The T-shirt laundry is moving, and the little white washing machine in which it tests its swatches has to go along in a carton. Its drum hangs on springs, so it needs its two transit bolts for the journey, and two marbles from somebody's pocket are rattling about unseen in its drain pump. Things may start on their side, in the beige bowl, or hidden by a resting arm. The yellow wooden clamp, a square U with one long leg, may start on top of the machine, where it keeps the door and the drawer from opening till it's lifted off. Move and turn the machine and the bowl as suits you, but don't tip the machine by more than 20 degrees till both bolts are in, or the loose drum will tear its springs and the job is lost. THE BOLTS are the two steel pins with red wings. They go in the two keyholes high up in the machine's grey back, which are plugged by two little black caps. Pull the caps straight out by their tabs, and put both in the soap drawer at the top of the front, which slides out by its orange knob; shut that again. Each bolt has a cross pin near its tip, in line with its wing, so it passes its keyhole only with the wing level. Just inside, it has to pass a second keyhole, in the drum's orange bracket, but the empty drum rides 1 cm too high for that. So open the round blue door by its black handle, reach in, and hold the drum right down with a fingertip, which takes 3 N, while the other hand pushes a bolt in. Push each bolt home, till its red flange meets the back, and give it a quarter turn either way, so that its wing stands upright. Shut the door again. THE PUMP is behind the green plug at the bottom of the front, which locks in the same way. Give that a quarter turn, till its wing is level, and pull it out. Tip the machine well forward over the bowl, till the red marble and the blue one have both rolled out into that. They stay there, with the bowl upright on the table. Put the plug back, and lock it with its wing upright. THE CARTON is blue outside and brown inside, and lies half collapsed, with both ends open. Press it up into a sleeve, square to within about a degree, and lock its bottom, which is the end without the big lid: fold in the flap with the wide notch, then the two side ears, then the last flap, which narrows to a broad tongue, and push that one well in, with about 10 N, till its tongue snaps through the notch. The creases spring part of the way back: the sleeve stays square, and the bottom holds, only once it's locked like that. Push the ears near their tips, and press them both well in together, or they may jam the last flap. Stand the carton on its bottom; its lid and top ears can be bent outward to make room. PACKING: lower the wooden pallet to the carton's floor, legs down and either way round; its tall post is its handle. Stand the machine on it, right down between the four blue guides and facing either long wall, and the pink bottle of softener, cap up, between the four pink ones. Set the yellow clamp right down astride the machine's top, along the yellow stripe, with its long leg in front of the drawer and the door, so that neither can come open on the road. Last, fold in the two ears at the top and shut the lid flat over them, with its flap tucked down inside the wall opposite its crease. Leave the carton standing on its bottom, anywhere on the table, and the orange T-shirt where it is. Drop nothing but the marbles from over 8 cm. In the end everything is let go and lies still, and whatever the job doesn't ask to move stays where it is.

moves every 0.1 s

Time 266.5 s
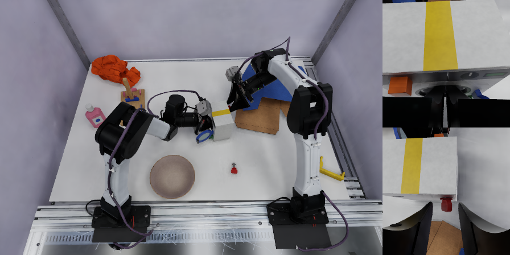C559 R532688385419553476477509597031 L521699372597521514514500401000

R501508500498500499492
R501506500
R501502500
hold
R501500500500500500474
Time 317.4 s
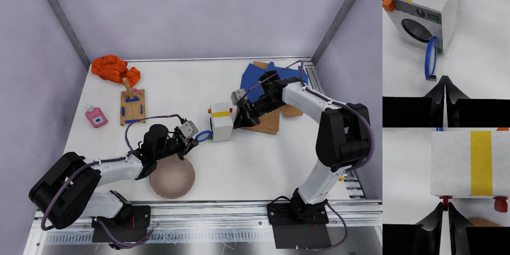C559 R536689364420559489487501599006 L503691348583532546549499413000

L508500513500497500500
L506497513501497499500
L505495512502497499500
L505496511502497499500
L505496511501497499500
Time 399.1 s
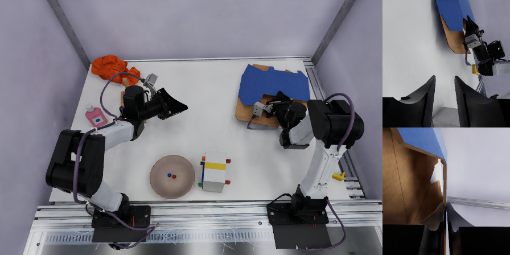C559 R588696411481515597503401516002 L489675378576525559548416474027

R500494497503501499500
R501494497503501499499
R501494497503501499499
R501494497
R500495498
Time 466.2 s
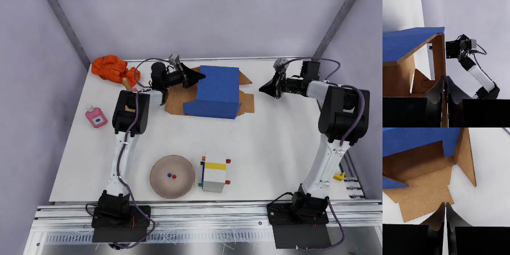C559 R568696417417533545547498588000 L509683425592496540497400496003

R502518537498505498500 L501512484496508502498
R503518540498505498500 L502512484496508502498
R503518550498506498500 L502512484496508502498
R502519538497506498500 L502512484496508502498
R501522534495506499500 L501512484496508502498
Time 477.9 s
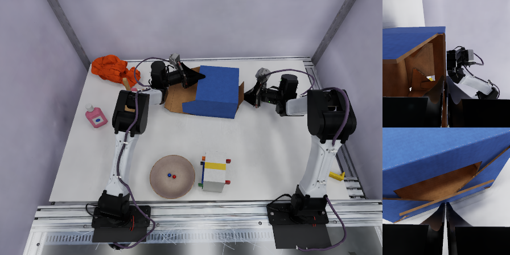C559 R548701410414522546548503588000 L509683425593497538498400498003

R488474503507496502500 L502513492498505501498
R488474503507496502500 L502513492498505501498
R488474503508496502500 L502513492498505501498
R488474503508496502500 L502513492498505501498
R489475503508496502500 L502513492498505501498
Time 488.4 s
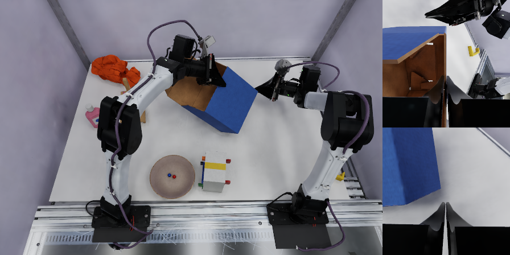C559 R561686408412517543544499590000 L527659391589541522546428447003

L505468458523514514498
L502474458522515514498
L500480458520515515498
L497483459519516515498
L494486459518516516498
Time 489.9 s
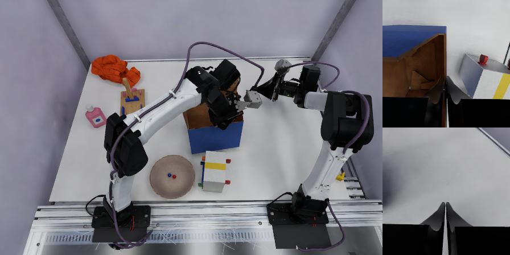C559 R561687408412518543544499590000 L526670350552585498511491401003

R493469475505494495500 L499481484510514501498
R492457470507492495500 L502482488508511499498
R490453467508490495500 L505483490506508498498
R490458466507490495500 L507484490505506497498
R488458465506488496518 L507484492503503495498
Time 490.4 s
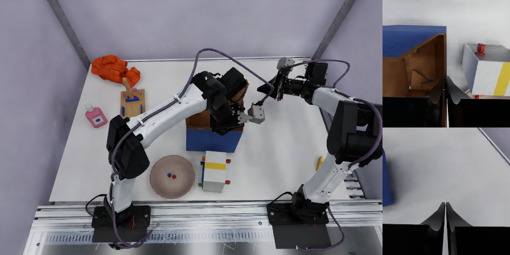C559 R560676399411523539538489592001 L524672346544590496495498400003

R486454464507488496518 L508484494502501494498
R485452464508487497517 L507484496501499494498
R484451461508487498520 L510488499502498492498
R485450461508487498519 L514491502503498491498
R485453461507487499514 L517494504503498489498
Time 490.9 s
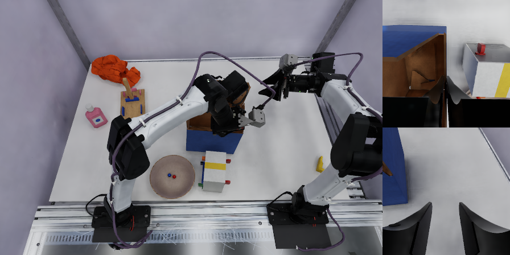C559 R558662390409527532527479594037 L525674346543590496493498400003

R485452460507487499500 L516494503503498489498
R484453459507487500500 L514494502503498489498
R485455459506488500500 L511495500502498490498
R486463466505490501500 L511495500501498491498
R487467469504491502500 L511496500500498492498
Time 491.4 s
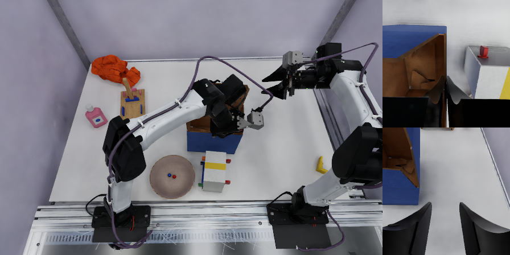C559 R555650381408530524515470594037 L525676346545589498493501400003

R488471472503492503500 L510497499499498494498
R489471475503493503500 L509499498499498494498
R490470477504493503500 L508499498499498495498
R490471479504494503500 L508500497498498495498
R490473480504494503500 L508501498498498495498
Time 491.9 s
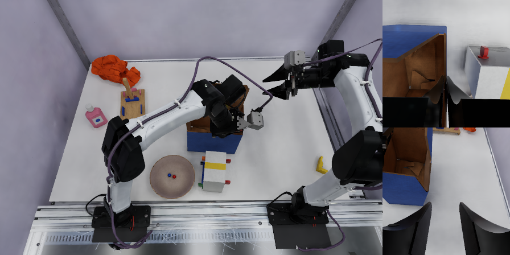C559 R554645376407532520509468594037 L525676346546589498493501400003

R490476481503495504500 L508501497498498496498
R491476482503495504500 L507502497498498496498
R491476483503496504500 L507502497497498496498
R492475485504496504500 L507503497497498496498
R492478487503497504500 L507503496497498496498
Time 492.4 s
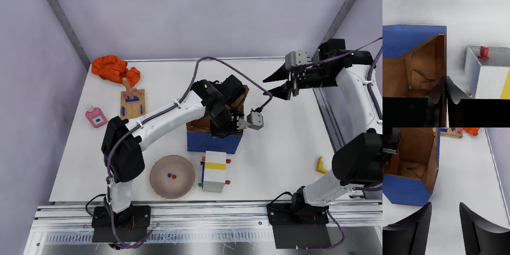C559 R553643373407532518507466594037 L525676346546589498493501400003

R492480488503497504500 L507503497497498496498
R493482489502497504500 L507503497497498496498
R493483490502497504500 L507503497497498496498
R493483491502498504500 L507503496497498496498
R493484492502498504500 L507503497497498496498
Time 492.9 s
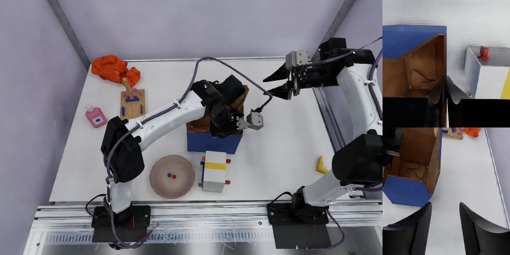C559 R553641372407532517505465594037 L525676345546589498493502400003

R494486492502498504500 L507503497497498497498
R495488494501499504500 L507503497497498497498
R497492496500499503500 L507503497497498497498
R499497499 L507502497497498496498
L507503497497498497498
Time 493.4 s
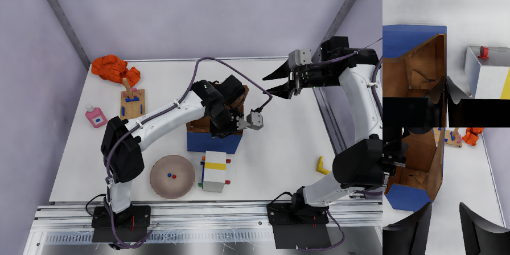C559 R551637370405528516505464593037 L525676345546589498493502400003

R500503501 L507503497497498497498
R501504502 L507503497497498497498
R501505503 L507502497497498497498
R501504502 L507502497497498497498
R501504503 L507502497497498497498
R501504502 L507503497497498497498
R501504502 L507503497497498497498
R501502501 L506502497497498497498
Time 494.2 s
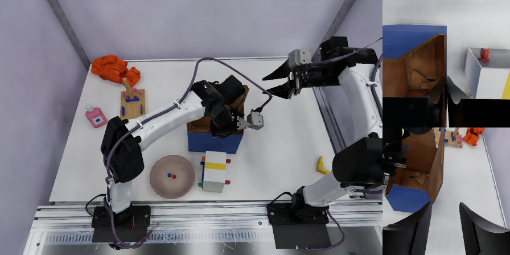C559 R551637370405528516505464593037 L525676346547588498494502400003

L504502497497498498498
L503502496497498498498
L503501496497499499498
L503502496497499499498
L503501496497499499498
L503501496497499499498
L503501496498499499498
L502501497
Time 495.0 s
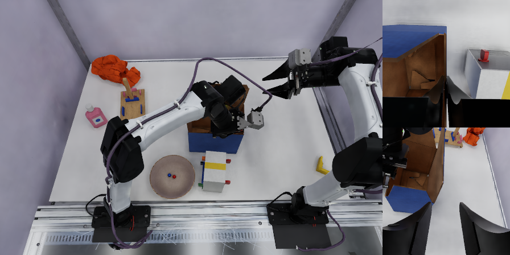C559 R551638370405528516505464593037 L526677346548588499494501400003

L502501497
L502501497
L502501497
L501501497
R498500503502501500500 L501501497
R496499506503502500500 L501501497
R494499505503502500500 L501501497
R492498502503501500500 L501501497
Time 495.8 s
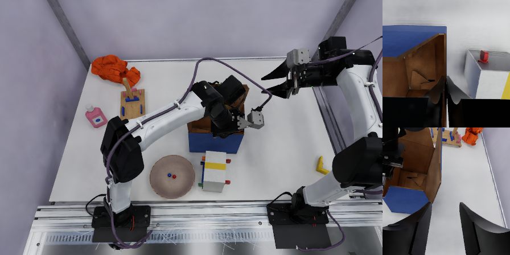C559 R551639372405527517506464593037 L526677346548588499495501400003

R492496499504501500500 L501501497
R492496498504501500500 L501501497
R493497497503502500500 L501501497
R492497497503502500500 L501501497
R492497497503502499500 L501501497
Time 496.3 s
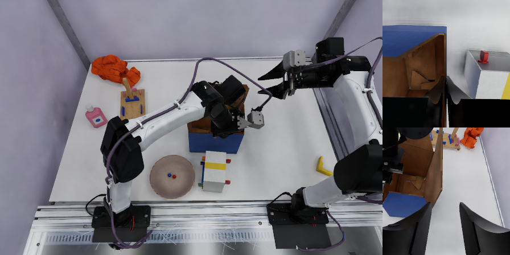C559 R548638371405526517507462592037 L526677346548588499495501400003

R493498497503501499500 L501501497
R494499497503501499500 L501501497
R495501497 L501501497
R495501497 L501501497
R495498499 L501501497
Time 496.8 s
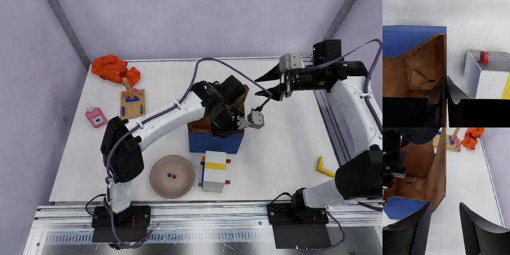C559 R546639370405526517506462592037 L526677346548588499495501400003

R492495502502502499500 L501501497
R490494504502503500500 L501501497
R487495502501503500500 L501501497
R487496501502503500500 L501501497
R488495501502503499500 L501501497
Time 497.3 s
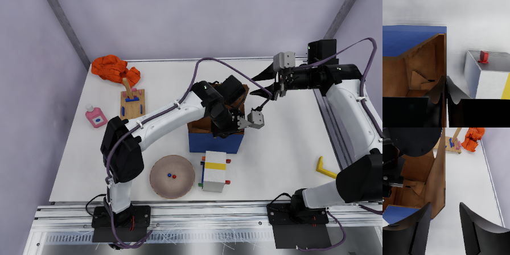C559 R541639370405526517506462592037 L526677346548588499495501400003

R488496502502503499500 L501501497
R489496503502502499500 L501501497
R490497502502502500500 L500501497
R492497502502503500500 L500501497
R493499501502502499500 L500502497
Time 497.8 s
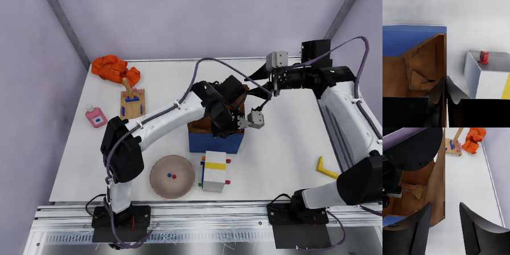C559 R537639371405526517506463593037 L526677346548588499495501400003

R493499499502502499500 L500501497
R492498497503501499500 L500501497
R494498498503502499500 L500501497
R497497498503502499500 L500501497
R499496500503502500500 L500501497
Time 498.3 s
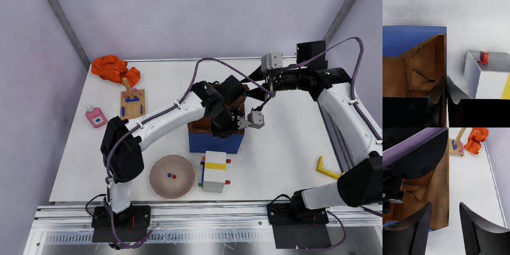C559 R535640370405527516505463593037 L526677346548587499496501400003

R500496500503502500500 L500501497
R500496500503502500500 L500501497
R500496500503502500500 L500501497
R500496500 L500501497
R500496500 L500501497
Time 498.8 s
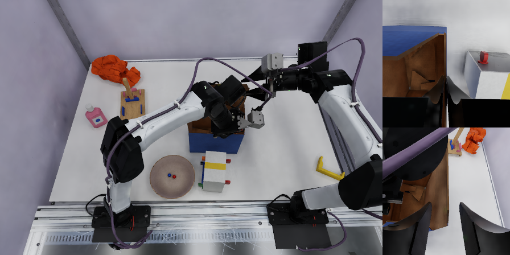C559 R535639370405527518506461592037 L526676346549587499496501400003

L500501497
L500501497
R500502500 L500501497
R500502500 L500501497
L500501497
L500501497
L500501497
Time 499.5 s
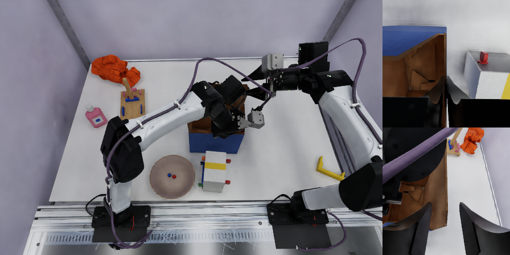C559 R535638370405527519507460592037 L526676346549587499496501400003

R500501500499500500486 L499501497
R500501500499500500486 L500501497
R500501500499500500489 L500501497
L499501497
L499501497
L499502497
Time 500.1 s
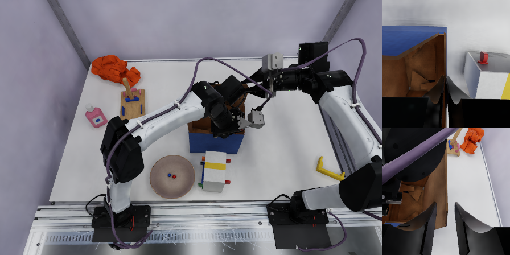C559 R535638370405527519507460592023 L526676346549587499496501400003

R500501500499500500486 L499501497
R500501500499500500486 L499501497
R500501500499500500490 L499502497
L499501497
L499501497
L499501497
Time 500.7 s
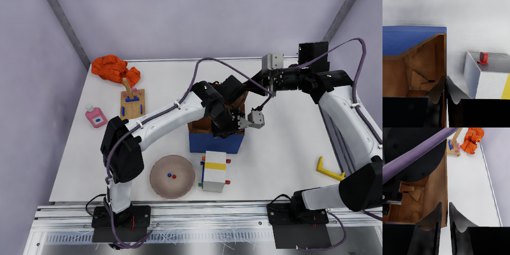C559 R535638370405527519507460592008 L527676346549587499496501400003

R500501500500500500493 L499501497
R500501500500500500493 L499501497
L499501497
L499501497
L499501497
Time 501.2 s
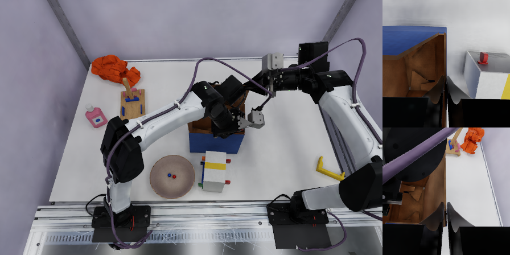C559 R535638370405527519507461592003 L527676346549587499496501400003

L499501497
L499501497
L499501497
R500498514508499500499 L499501497
R501495529516499499499 L499501497
R501495543522499499499 L499501497
R501496551525499500499 L499501497
R501501550526500499499 L499501497
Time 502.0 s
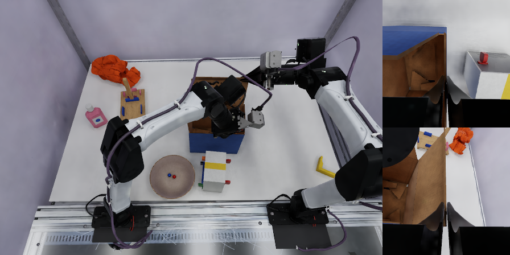C559 R535639380406524522507448585003 L527676346549587499496501400003

R501504545526500499499 L499501497
R501506539529500499499 L499501497
R501508537532500499499 L499501497
R501513527524500499499 L499501497
R502515519515501499499 L499501497
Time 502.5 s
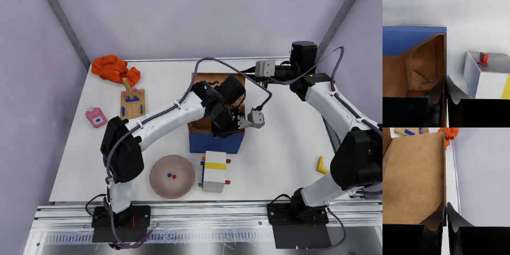C559 R535646391406519527506430571003 L527676346549587499496501400003

R502514512507501499499 L499501497
R502511506502501498499 L499502497
R503511504499501498499 L499501497
R503513501491501498499 L499501497
R503515499485501498499 L499501497
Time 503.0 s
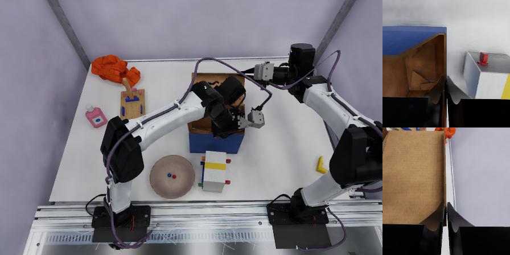C559 R535648393406518527506428569003 L527676346549587499496500400003

R503511502479501499499 L499501497
R503506505476501500499 L499501497
R503504504471501501499 L499501497
R502502502469500502499 L499501497
R502499500468500502499 L499502497
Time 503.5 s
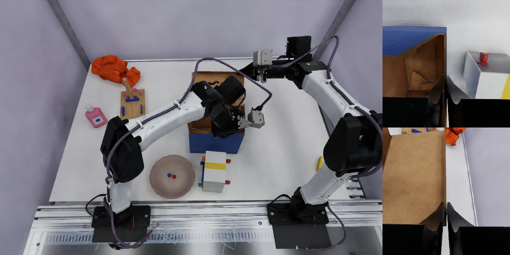C559 R535650396406525522506448585003 L527676346549587499496500400003

R502497499468500502499 L499501497
R502496496477500502499 L499501497
R501496494485500502499 L499501497
R501496493492500501499 L499501497
R501496494493500501499 L499501497
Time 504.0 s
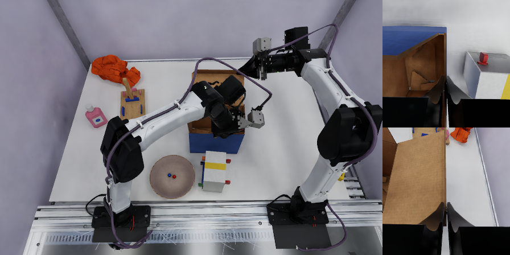C559 R535650397405528517506464593003 L527676346549587499496500400003

R502496494493500501499 L499501497
R502497495494500501499 L499501497
R501499495495500501499 L499501497
R500501496496500501499 L499501497
R500501497497500501499 L499502497
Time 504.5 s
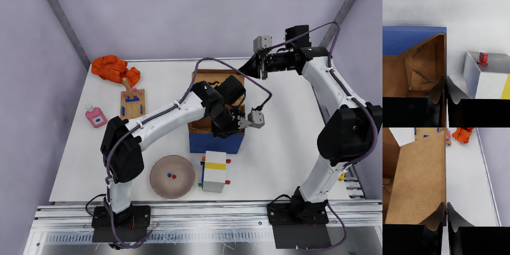C559 R535649396405528516506467594003 L527676346549587499496500400003

R500500498 L499501497
R499500498 L499501497
R499500498 L499501497
R499501498 L499501497
R499501498 L499501498
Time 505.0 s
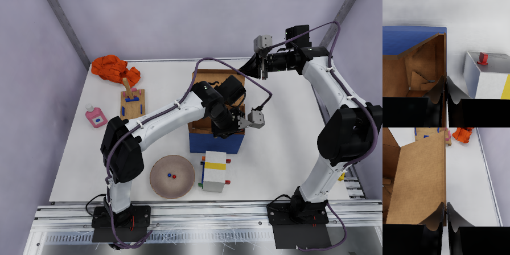C559 R536648396405528516506468594003 L527676346549587499496501400003

R499501498 L499501497
L498501497
L498501498
L498501498499501501514
L498501497499501501512
